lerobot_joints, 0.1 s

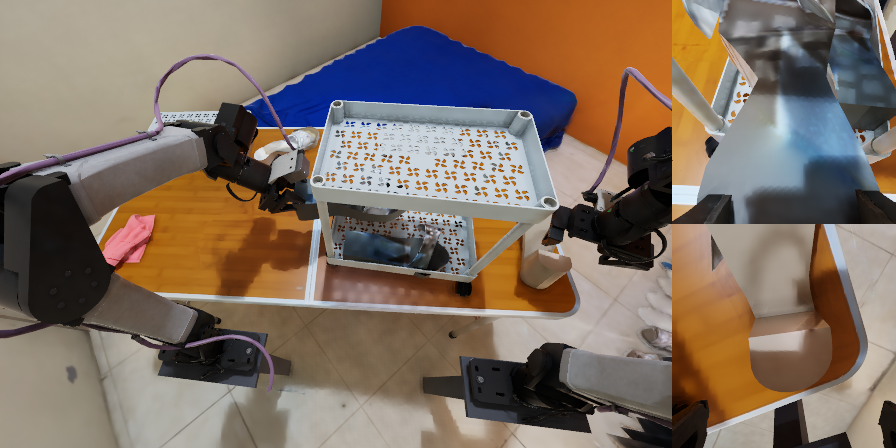R joints -18 81 62 -68 2 4, 232 -390 135, 5 -6 -100, -36 -93 3, 89. L joints -9 91 63 -46 50 68, 296 134 164, 6 -78 -62, -100 -9 1, 44. Camera -28 11 620, 50 10 -86, 11 -99 -5
{"right_j1.pos": -17.8, "right_j2.pos": 80.5, "right_j3.pos": 62.3, "right_j4.pos": -67.7, "right_j5.pos": 2.3, "right_j6.pos": 3.7, "right_grip.pos": 99, "left_j1.pos": -9.1, "left_j2.pos": 90.6, "left_j3.pos": 63.0, "left_j4.pos": -45.9, "left_j5.pos": 50.0, "left_j6.pos": 68.2, "left_grip.pos": 49}

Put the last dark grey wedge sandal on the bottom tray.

{"right_j1.pos": -17.8, "right_j2.pos": 80.5, "right_j3.pos": 62.3, "right_j4.pos": -67.7, "right_j5.pos": 2.3, "right_j6.pos": 3.7, "right_grip.pos": 100, "left_j1.pos": -12.4, "left_j2.pos": 91.9, "left_j3.pos": 62.0, "left_j4.pos": -40.9, "left_j5.pos": 48.1, "left_j6.pos": 64.7, "left_grip.pos": 0}
